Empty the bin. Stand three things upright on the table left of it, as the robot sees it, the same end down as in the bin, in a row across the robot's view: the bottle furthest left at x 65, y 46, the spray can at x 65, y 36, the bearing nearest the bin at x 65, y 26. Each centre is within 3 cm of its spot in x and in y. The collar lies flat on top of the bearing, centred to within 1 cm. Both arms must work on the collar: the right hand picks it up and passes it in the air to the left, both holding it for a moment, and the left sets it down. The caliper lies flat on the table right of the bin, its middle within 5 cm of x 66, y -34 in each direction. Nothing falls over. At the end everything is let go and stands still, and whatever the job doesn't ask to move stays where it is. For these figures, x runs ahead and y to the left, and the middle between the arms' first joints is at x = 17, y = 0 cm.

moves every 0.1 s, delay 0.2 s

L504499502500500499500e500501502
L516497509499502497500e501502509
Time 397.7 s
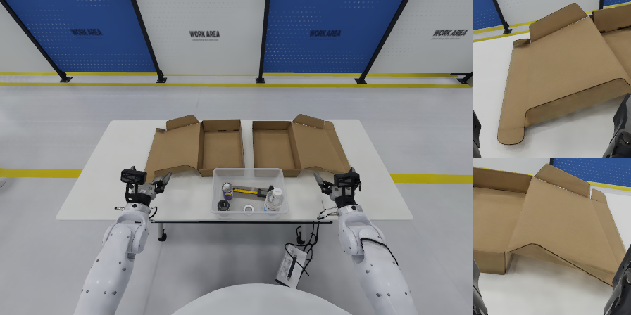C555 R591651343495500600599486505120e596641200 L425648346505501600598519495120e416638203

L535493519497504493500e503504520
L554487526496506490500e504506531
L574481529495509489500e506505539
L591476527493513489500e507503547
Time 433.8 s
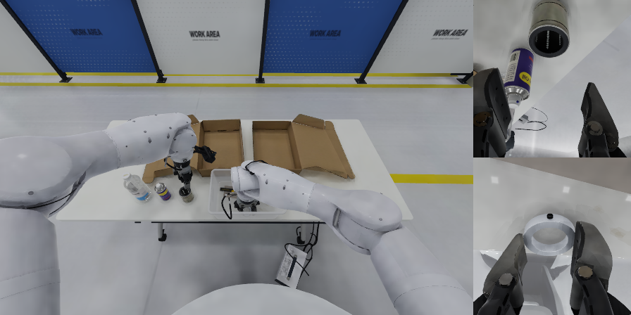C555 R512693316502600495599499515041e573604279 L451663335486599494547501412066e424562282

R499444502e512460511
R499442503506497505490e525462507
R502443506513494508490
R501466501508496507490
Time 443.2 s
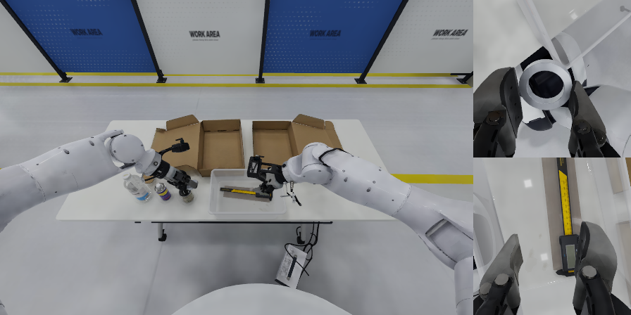C555 R519660331441579514521499598048e612595268 L463652326558581500574447458043e395566263

R511517513497497484500 L483508506512508512490
R509525511498497487500 L483508505512508512490
R507533506498499492500e481514505 L483508505512508512490
R503535503499500496500e487519501 L484508505512509513490
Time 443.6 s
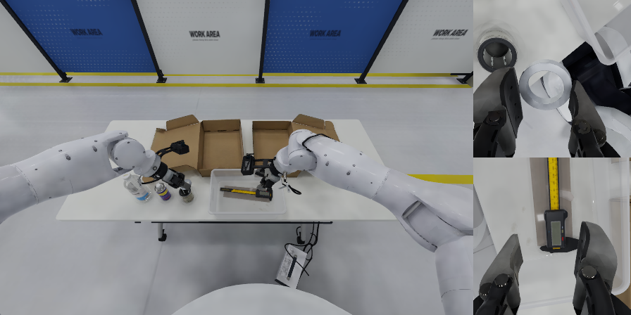C555 R524666335461592507516499599048e602592275 L455657328543590509575470441043e395563262

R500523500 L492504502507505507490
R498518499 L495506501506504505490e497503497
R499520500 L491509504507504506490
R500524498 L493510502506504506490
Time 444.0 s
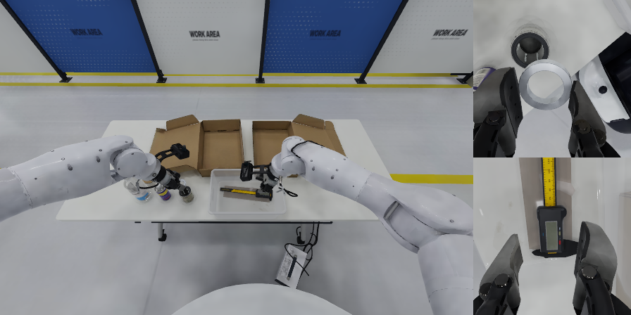C555 R525677336467594506515499599048e597597276 L450660330532593518572488432043e394562261

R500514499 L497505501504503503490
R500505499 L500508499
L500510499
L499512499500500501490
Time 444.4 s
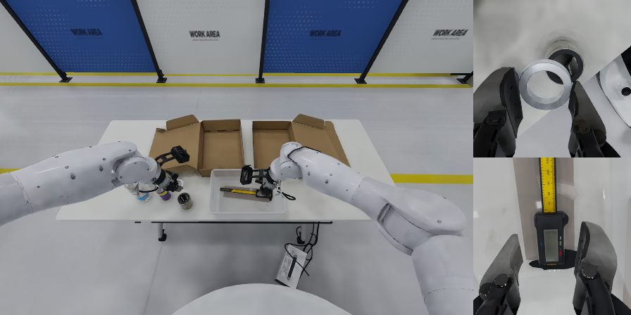C555 R525683337467594506515499599048e595600276 L446663331525594524569500428043e393563260

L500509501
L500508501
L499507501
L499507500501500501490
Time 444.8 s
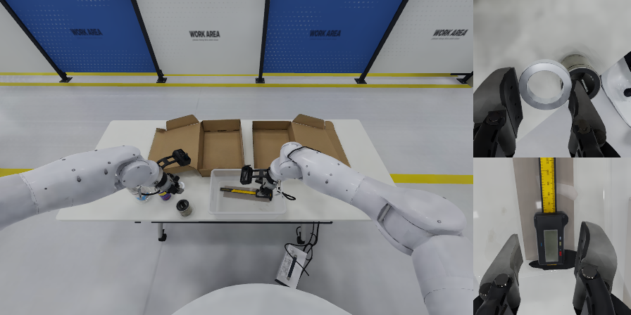C555 R525684337467594506515499599048e595600276 L446667331525594524569500428043e394564261

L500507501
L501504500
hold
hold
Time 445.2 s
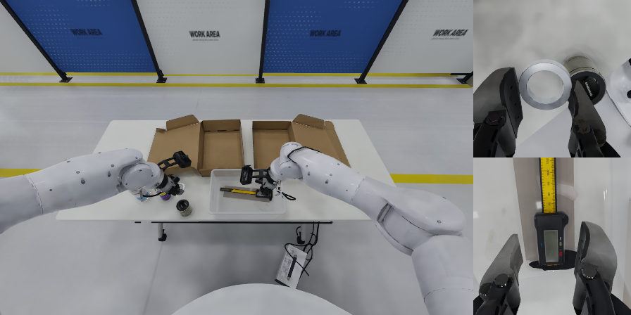C555 R525684337467594506515499599048e595600276 L446670331524594525569501428043e394565262

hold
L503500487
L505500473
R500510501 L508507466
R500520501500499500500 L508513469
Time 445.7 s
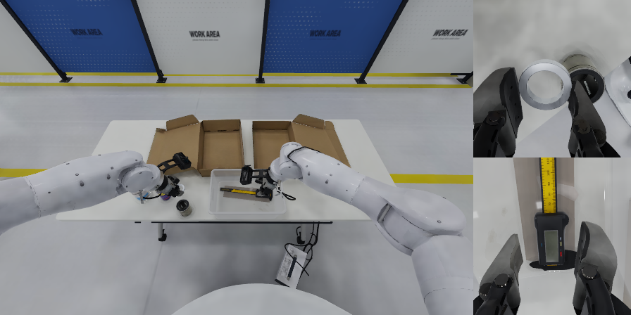C555 R525684337466594506515499599048e595600276 L446670328524594526569502428043e393565261

R502524500 L505518480
R502521500 L503520489
R501514500 L501515496
R501510500 L500511499
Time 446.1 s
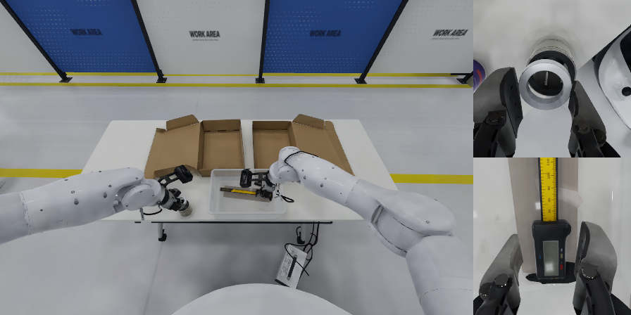C555 R525690337466594506514499599048e593602276 L448676319524594525569502428043e390566257

R501505501500500500460 L500505500500500500526
R501502500500500500460 L500502500500500500526
R501501500500500500464 L500500500500500500523
R501501500500500500468 L500500500500500500506
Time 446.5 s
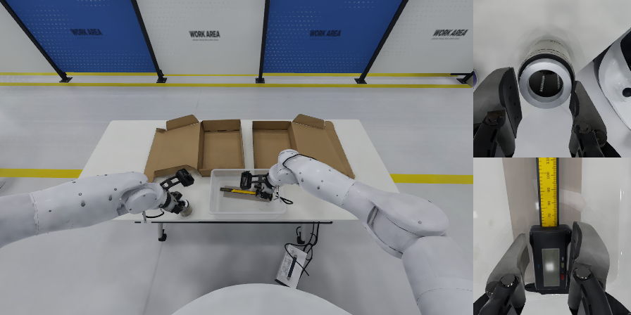C555 R525693337466594506514499599035e591604276 L448679318524594525569502427053e391568259

R501501500500500500468
R501500500500501500468
hold
R501486501 L501506501
R501471501 L501512502
